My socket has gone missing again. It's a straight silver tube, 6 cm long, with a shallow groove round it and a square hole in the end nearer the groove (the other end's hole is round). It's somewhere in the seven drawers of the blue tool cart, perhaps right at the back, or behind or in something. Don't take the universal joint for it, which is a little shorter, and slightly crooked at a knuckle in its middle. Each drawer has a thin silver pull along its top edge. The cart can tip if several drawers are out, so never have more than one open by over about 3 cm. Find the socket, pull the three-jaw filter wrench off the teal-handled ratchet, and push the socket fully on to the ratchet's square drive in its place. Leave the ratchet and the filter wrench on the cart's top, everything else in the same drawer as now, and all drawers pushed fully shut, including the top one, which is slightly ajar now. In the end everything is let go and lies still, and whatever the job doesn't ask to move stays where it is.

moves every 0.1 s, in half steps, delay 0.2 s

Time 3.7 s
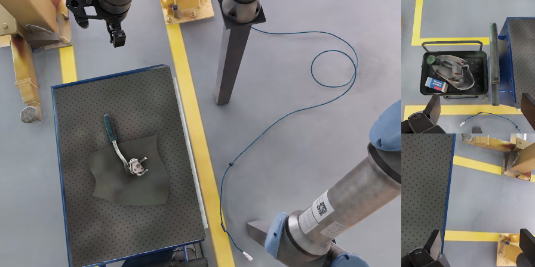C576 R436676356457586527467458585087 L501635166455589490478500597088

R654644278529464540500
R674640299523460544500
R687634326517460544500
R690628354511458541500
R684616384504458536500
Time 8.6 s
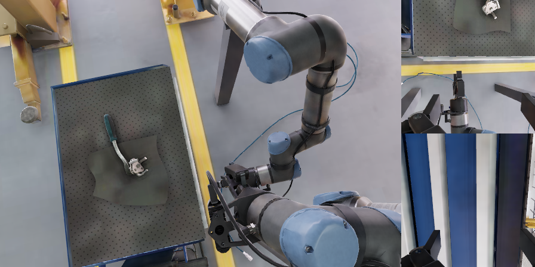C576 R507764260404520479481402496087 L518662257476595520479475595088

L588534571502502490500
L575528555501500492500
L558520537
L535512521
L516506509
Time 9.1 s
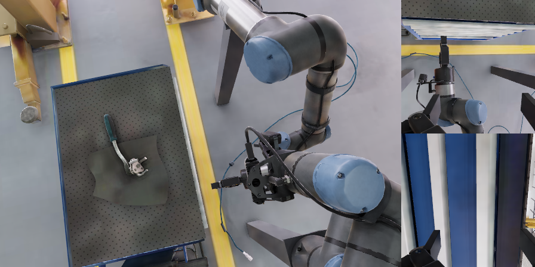C576 R507764260404520479481402496087 L537669272482596521478475594088

hold
hold
hold
hold
R492498499500500500460
R484498498500500500460
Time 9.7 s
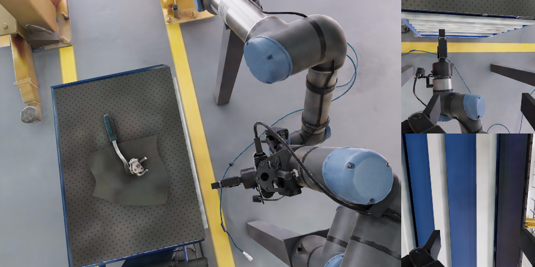C576 R507764260404520479481402496087 L539669274482596521478475594088

R477498497500500500460
R480498496500500500472
R482498497500500500489
R484500498500500500495
R483500499
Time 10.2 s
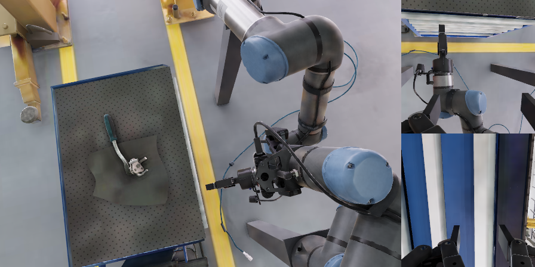C576 R503764259404520479481402496041 L539670274482596521478475594088

R486500498
R487502499
R489502500
R489502500
R489502500
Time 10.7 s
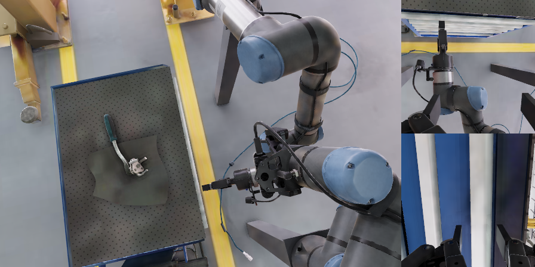C576 R500764259404520479481402496042 L539670274482596521478475594088

R492502499
R493504501
R493504501
R493504501
R493504501
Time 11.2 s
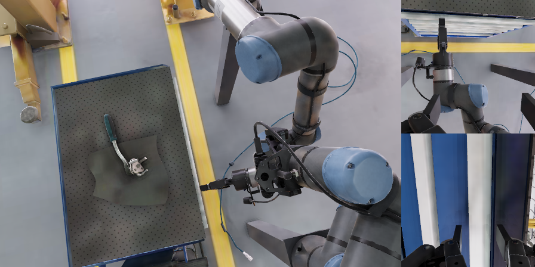C576 R498763259404520479481402496042 L539670274482596521478475594088

R493504501
R493504501
R494502500
R496502500
R496502500
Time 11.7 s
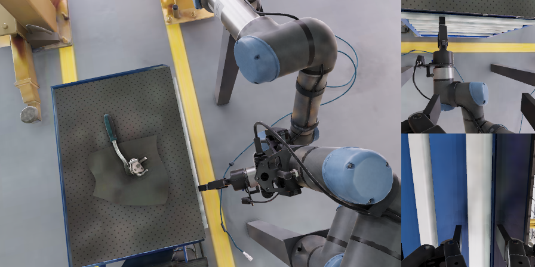C576 R496763259404520479481402496042 L539670274482596521478475594088

R495504502
R493504501
R493504501
R496502500
hold
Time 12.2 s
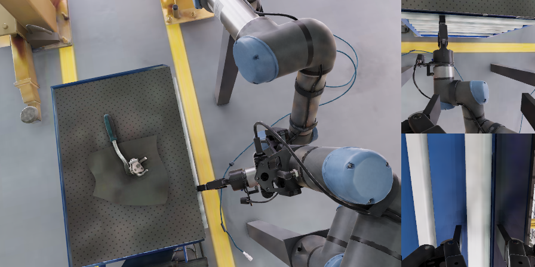C576 R495763258404520479481402496041 L539670274482596521478475594088

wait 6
R500502500
R500504500
hold
hold
hold
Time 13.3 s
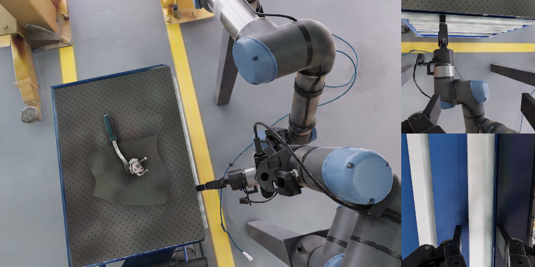C576 R495764259404520479481402495042 L539670274482596521478475594088

hold
R501498498
R501496498
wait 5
R500496500
hold
hold
hold
hold
R499502502500500500486 L507506503499500502500
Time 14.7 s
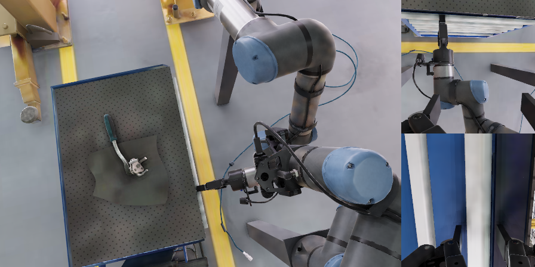C576 R495763258404520479481402496041 L539670274482596521478475594088

R500502500500500500487 L517514505500500506500
R500502500498500499487 L525518508499498508500
L527518509499498508500
L527518509497498507500
L527518509499498508500
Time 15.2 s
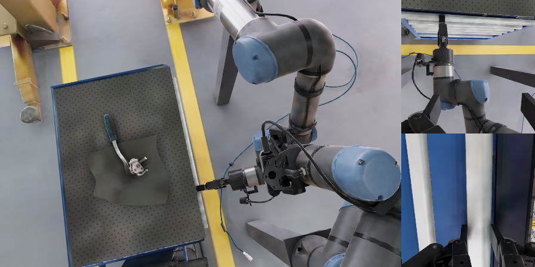C576 R495763259404520479480402496028 L543673275478595520478475594088

R498502499498502499500 L525518508499498508500
L525516508499498508500
R500502500496502500500 L525518508497498507500
R500500500494500500500 L525518508497498507500
R500500500492502499500 L525520508499498508500
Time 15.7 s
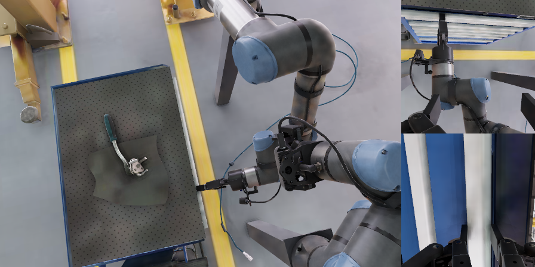C576 R495764259404520479480402498028 L549677277472594518478475595088

R500500500493502497500 L525518508499498508500
R500500500492502499500 L525518508499498508500
R501500498492500499500 L525518508497498507500
R500500500492502499500 L525518508497498507500
R501500498492502499500 L525518508499498508500
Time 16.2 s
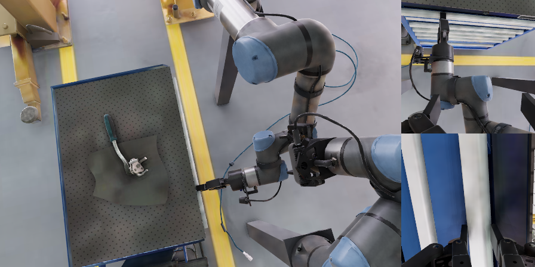C576 R495764259404520479479402504028 L554681279466593517479475595088

R500500500494502498500 L525518508499498508500
R501500498494500498500 L525518508499498508500
L527518509497498507500
R500500500494500500500 L525518508498498510500
R500500500 L527520509496498509500
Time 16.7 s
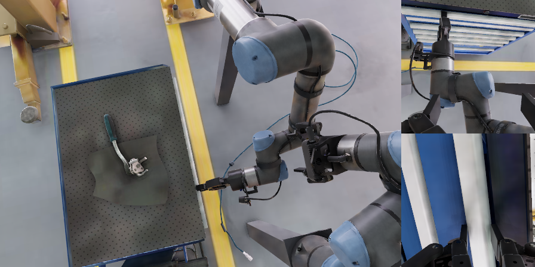C576 R495764259404520479478403508029 L559684280461591515479475595088

R500500500494502500500 L525518508499496508500
R501500498 L525518508497496507500
R501500498494502498500 L525518508499498508500
R501500498 L525518508497498507500
R503500499494500498500 L525518508499498508500
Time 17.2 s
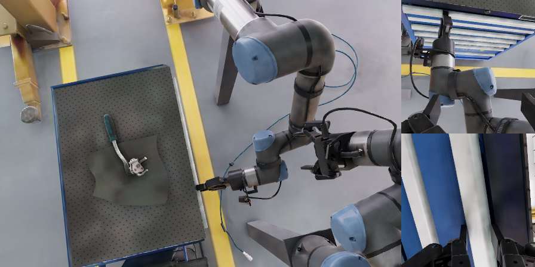C576 R495764259404520479478403512029 L566689282454588512478476595088

L525518508499498508500
R502500501496500498500 L524518510499498508500
R502500501496502498500 L525518508497498507500
R502500501494502500500 L525518508497498507500
L527514509499498508500
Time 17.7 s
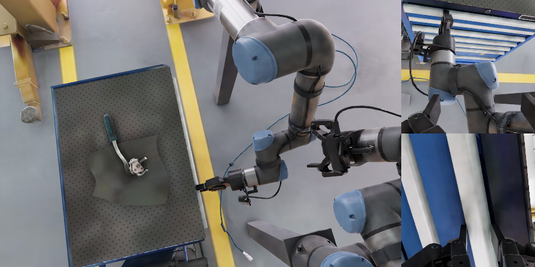C576 R495764259404520479477404514030 L571693284449585510478476595088

R503500499496500498500 L524516510499498508500
R504500500 L517508507
R506500500 L505502504
R518500503
R528500505
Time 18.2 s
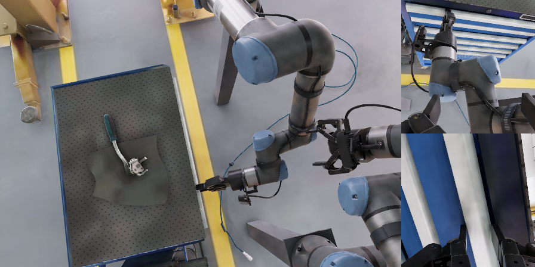C576 R495764259404520479477404516031 L575696285445583508478477595088

R536500506
R536500506
R536500506
R536500506
R536500506
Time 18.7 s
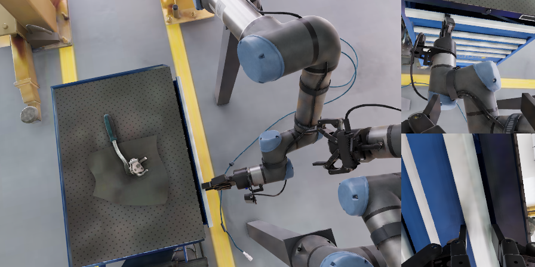C576 R502764260404520479477404516031 L575696285445583508478476595088

R536500506
R536500506
R536500506
R536500506
R536500506
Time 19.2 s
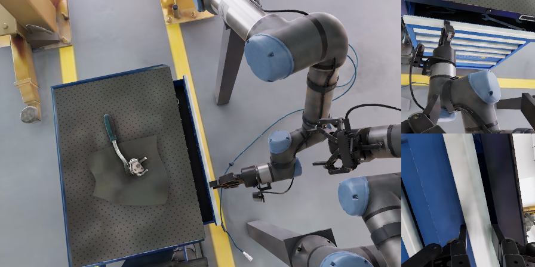C576 R509764262404520479477404516031 L575696285445583508478476595088

R536500506
R536500506
R536500506
R536500506
R536500506
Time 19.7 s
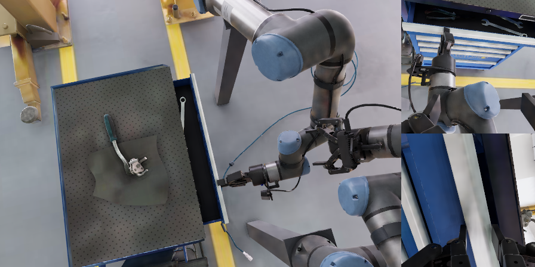C576 R516764263404520479477404516031 L575696285445583508478476595088

R536500506
R536500506
R536500506
R536500506
R536500506
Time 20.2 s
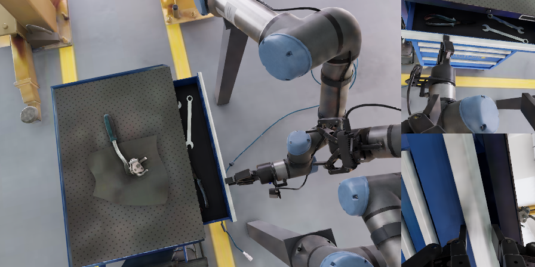C576 R523764265404520479477404516031 L575696285445583508478476595088

R536500506
R534500506
R534500506
R534500506
R536500506
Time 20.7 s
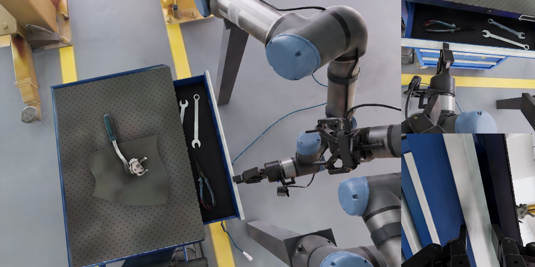C576 R530764267404520479477404516031 L575696285445583508478476595088

R536500506
R536500506
R536500506
R536500506
R536500506
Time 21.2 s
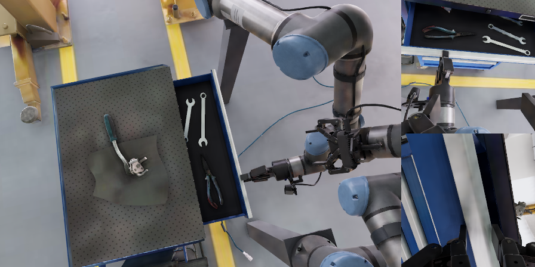C576 R537764268404520479477404516031 L575696285445583508478476595088

R536500506
R536500506
R536500506
R536500506
R536500506
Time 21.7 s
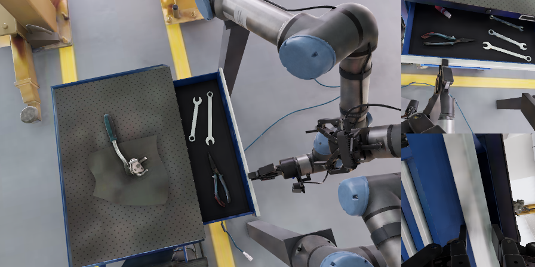C576 R545764270404520479477404516031 L575696285445583508478476595088

R536500506
R536500506
R536500506
R536500506
R536500506
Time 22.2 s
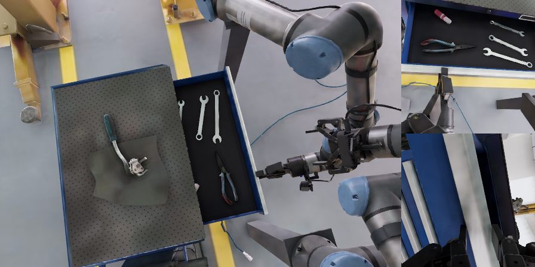C576 R552764271404520479477404516031 L575696285445583508478476595088

R536500506
R536500506
R536500506
R536500506
R536500506
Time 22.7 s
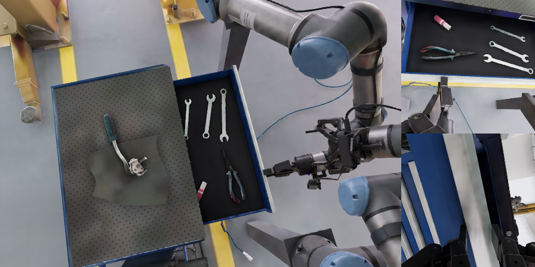C576 R559764273404520479477404516031 L575696285445583508478476595088

R536500506
R524500504
R523500503
R523500503
R526500504
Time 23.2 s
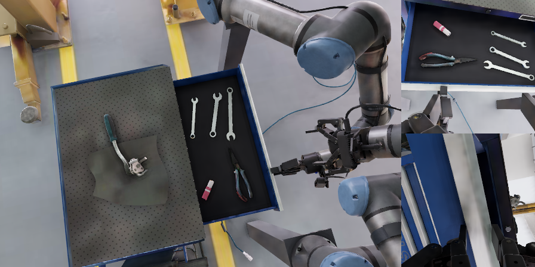C576 R565764274404520479477404516031 L575696285445583508478476595088

R526500504
R523500503
R523500503
R519500501
R516502502
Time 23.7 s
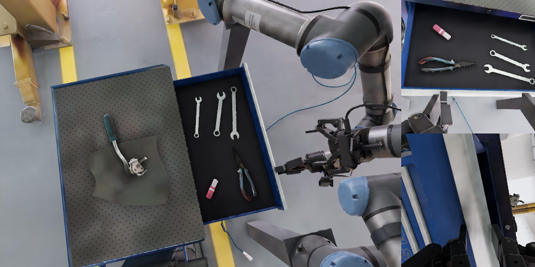C576 R570764275404520479477404516031 L575696285445583508478476595088

R516500502
R516500502
R514500502
R513502501
R513502501
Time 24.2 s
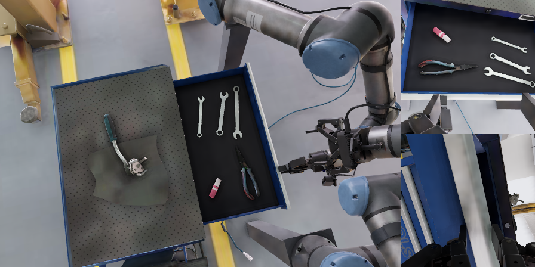C576 R572764276404520479477404516031 L575696285445583508478476595088

R513500501
R511500500
R511502500
R511502500
R511502500
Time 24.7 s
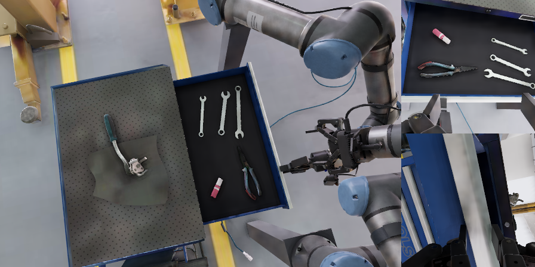C576 R574764276404520479477404516031 L575696285445583508478476595088

R509500499
R509500499
R511502500
R511502500
R511502500
